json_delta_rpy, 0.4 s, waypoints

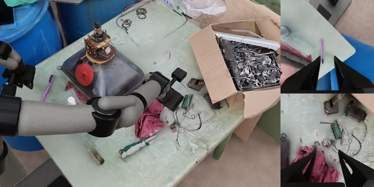R 578 -223 65, 42 4 -90, 9 -100 -1, 65. L 215 185 117, 3 0 -100, -58 82 -1, 37. Camera 5 -628 1086, 41 41 -82, 70 -71 0

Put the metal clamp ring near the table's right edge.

{"right": {"position": {"x": 8.7, "y": -2.1, "z": -12.8}, "rotation": {"roll": 0.2, "pitch": 0.6, "yaw": 26.8}, "grip": 0.58}, "left": {"position": {"x": 0.2, "y": 0.0, "z": 0.1}, "rotation": {"roll": 0.0, "pitch": -0.1, "yaw": 0.0}, "grip": 0.43}}
